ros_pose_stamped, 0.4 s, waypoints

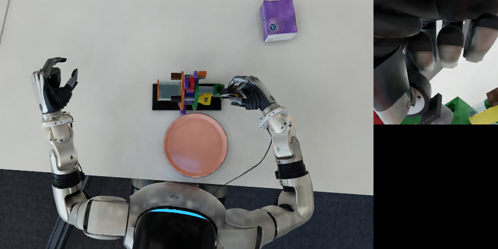R 319 -97 164, -14 87 -48, -99 -17 -1, 13, tips -10 -85 122, -11 -110 122, -1 -82 78, 13 -84 74, 29 -88 66. L 305 279 266, 80 -60 3, 49 67 56, 25, tips 21 71 133, 19 109 132, 20 80 83, 32 82 74, 44 86 63. Camera 132 -11 899, 12 2 -99, 13 -99 0
right_pose: {position: {x: 0.3194, y: -0.0970, z: 0.1642}, orientation: {x: -0.659, y: 0.553, z: 0.387, w: 0.332}}
right_gripper: {position: 0.0132}
right_thumb: {thumb_x: -0.0096, thumb_y: -0.0845, thumb_z: 0.1219}
right_index: {index_x: -0.0115, index_y: -0.1100, index_z: 0.1217}
right_middle: {middle_x: -0.0013, middle_y: -0.0823, middle_z: 0.0779}
right_ring: {ring_x: 0.0131, ring_y: -0.0844, ring_z: 0.0736}
right_little: {little_x: 0.0285, little_y: -0.0884, little_z: 0.0663}
left_pose: {position: {x: 0.3052, y: 0.2789, z: 0.2655}, orientation: {x: 0.407, y: 0.566, z: -0.018, w: 0.716}}
left_gripper: {position: 0.0250}
left_thumb: {thumb_x: 0.0207, thumb_y: 0.0711, thumb_z: 0.1330}
left_index: {index_x: 0.0189, index_y: 0.1086, index_z: 0.1316}
left_middle: {middle_x: 0.0195, middle_y: 0.0801, middle_z: 0.0826}
left_ring: {ring_x: 0.0321, ring_y: 0.0824, ring_z: 0.0742}
left_little: {little_x: 0.0443, little_y: 0.0858, little_z: 0.0632}

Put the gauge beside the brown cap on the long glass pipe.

right_pose: {position: {x: 0.3338, y: -0.0905, z: 0.1623}, orientation: {x: -0.641, y: 0.553, z: 0.400, w: 0.352}}
right_gripper: {position: 0.0000}
right_index: {index_x: -0.0115, index_y: -0.1099, index_z: 0.1217}
right_ring: {ring_x: 0.0131, ring_y: -0.0844, ring_z: 0.0734}
left_pose: {position: {x: 0.3051, y: 0.2787, z: 0.2656}, orientation: {x: 0.407, y: 0.566, z: -0.018, w: 0.716}}
left_gripper: {position: 0.0262}
left_thumb: {thumb_x: 0.0209, thumb_y: 0.0720, thumb_z: 0.1327}
left_index: {index_x: 0.0189, index_y: 0.1083, index_z: 0.1314}
left_middle: {middle_x: 0.0195, middle_y: 0.0801, middle_z: 0.0825}
